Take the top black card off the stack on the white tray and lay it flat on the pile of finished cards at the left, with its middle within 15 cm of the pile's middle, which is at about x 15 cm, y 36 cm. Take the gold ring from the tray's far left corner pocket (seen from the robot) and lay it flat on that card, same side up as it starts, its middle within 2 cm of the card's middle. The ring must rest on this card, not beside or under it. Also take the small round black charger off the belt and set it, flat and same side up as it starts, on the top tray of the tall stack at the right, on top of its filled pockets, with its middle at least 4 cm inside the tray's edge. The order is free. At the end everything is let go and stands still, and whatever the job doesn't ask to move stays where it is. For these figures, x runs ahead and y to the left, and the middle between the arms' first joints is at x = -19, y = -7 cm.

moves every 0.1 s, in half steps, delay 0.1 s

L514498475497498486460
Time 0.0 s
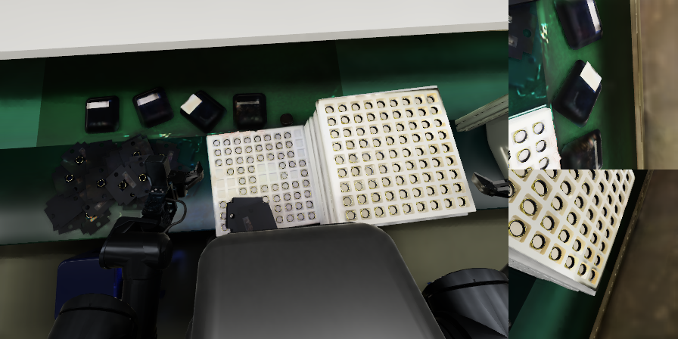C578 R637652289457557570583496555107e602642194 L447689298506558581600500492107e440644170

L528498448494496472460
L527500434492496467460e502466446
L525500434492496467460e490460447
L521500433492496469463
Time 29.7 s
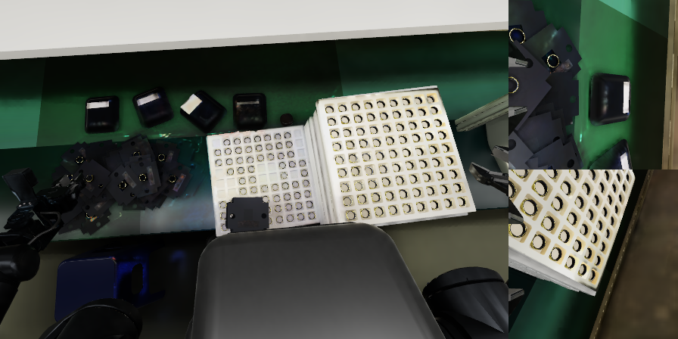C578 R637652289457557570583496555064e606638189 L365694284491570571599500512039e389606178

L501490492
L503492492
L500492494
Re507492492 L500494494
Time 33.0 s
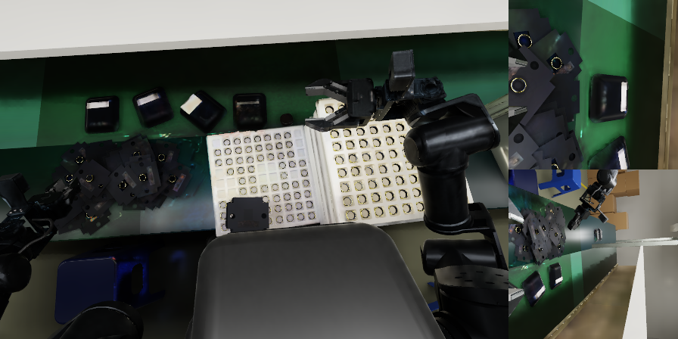C578 R519626306403522496496502600064e604641235 L366689280491570571599499513039e390603173

R390484408500456494500e496478564
R410492408501460492500e496476558
R430502413499464490500e496476552
R445508418499468490500e497476544
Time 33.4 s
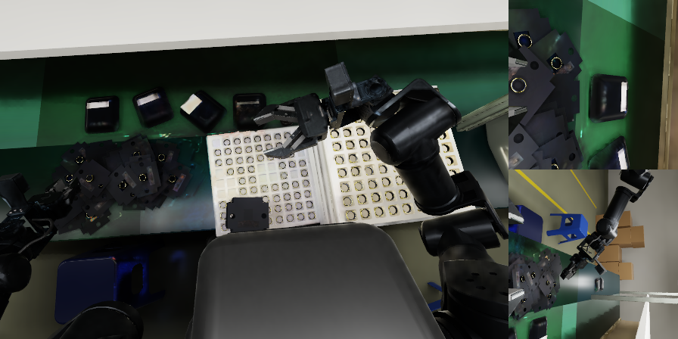C578 R499625287409526468468505595064e603637247 L366689280491570571599499513039e390603173

R461510431499476490500e498480536
R474510444501480490500e498482528
R483508459501486492500e499486522
R492504475500492496500e501490512
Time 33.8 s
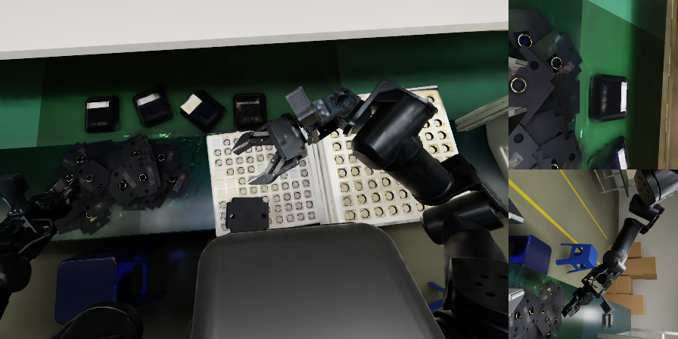C578 R493627274417531455455509589064e603634252 L366689280491570571599499513039e390603173

R499502492e502496506
hold
hold
hold
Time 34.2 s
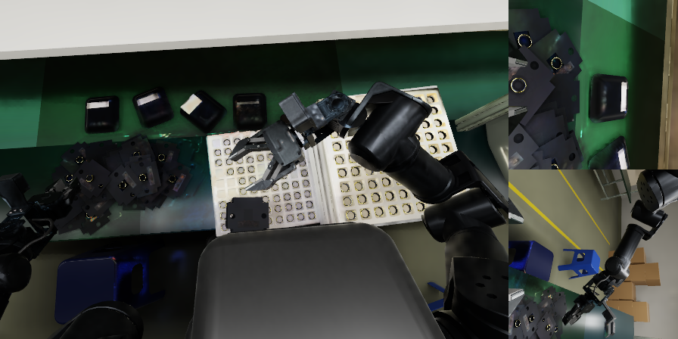C578 R493627273417532454454509588064e602633254 L366689280491570571599499513039e390603173

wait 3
R498502506e498500504
R489508519506504500500e493500508
R475518538512506501500e487500513
R464530554516508501500e479498521
R455540569522508501500e474496526
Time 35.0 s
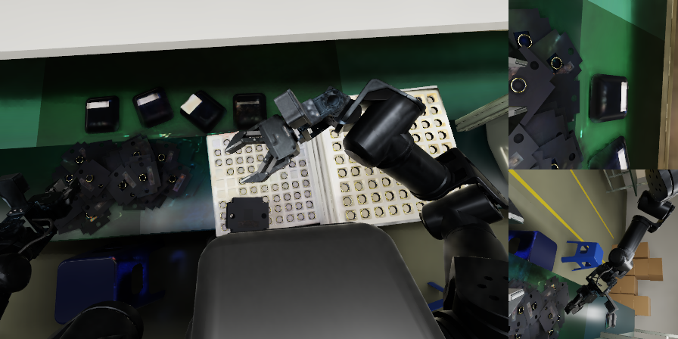C578 R488631281415535460458501591064e600633256 L366689280491570571599499513039e390603173

R449552577528508500500e468494532
R444564580532508496500e463490538
R445576578539502493500e459486541
R447586577545498489500e455484543
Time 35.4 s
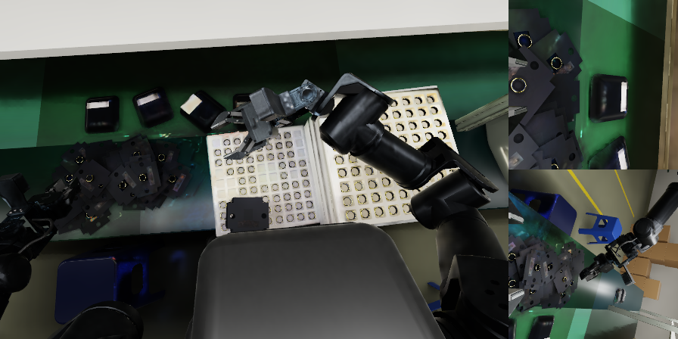C578 R478645298415545474462478590064e593631263 L366689280491570571599499513039e390603173

R451596571549492485500e451480545
R460606559553484482500e451476545
R472612552556478476500e451470545
R491618543556470472500e449466543
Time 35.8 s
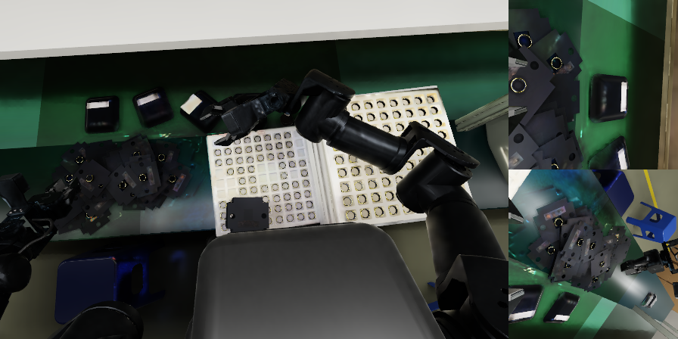C578 R470667311424563488449451571064e584626271 L366689280491570571599499513039e390603173

R511618541554462468500e449464541
R535620540551458463500e451462539
R559614542547454459500e454460535
R587604548543452455500e456458531
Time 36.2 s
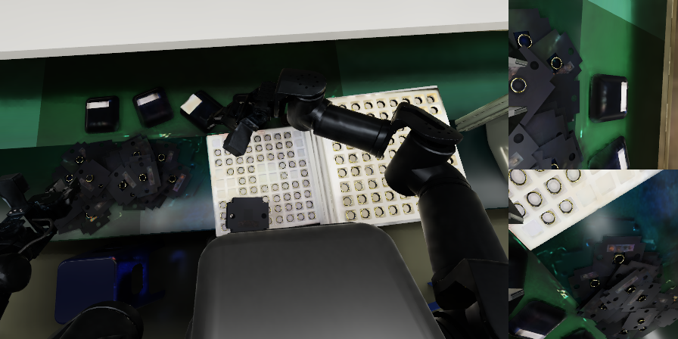C578 R477692319446584496419449529064e575619278 L366689280491570571599499513039e390603173

R608586555535454452500e460458527
R624568561529458452500e464460524
R630546565525464454500e469462520
R632524565519470455500e473466516
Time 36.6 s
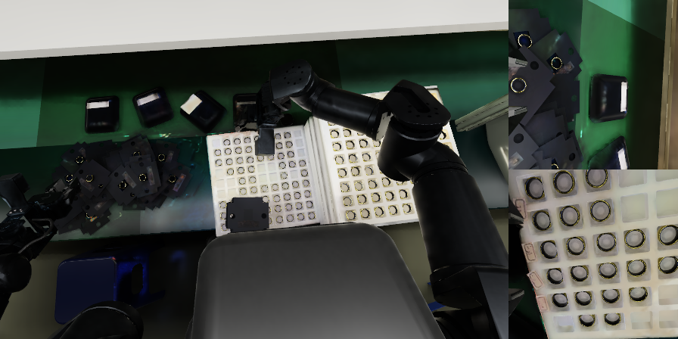C578 R502708330478597503403478491064e567612283 L366689280491570571599499513039e390603173

R622506560515476459500e475470514
R601494553512482467500e479474511
R574490539508488474500e483482507
R543490523505494484500e488490503
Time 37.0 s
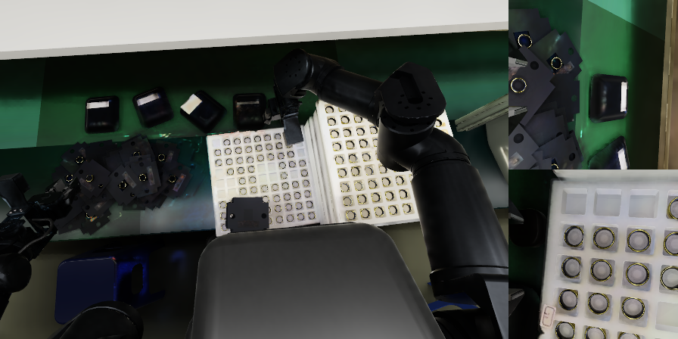C578 R525709340502599510403504477064e564607286 L366689280491570571599499513039e390603173

R511496509e494496502
hold
hold
R496498502
